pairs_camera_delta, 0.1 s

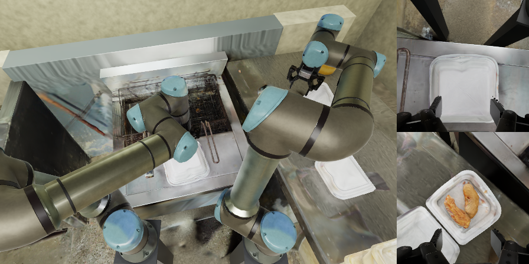R 446 -188 1006, 1 57 82, -83 -45 32, 68. L -60 55 909, 3 62 78, -96 25 -15, 69. Camera 982, -1 -57 -82

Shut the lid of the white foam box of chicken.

R: position x=+6 y=-2 z=-1 rotation rx=+0.1 ry=+0.7 rz=+1.1 grip=+1 | L: position x=+0 y=+0 z=+0
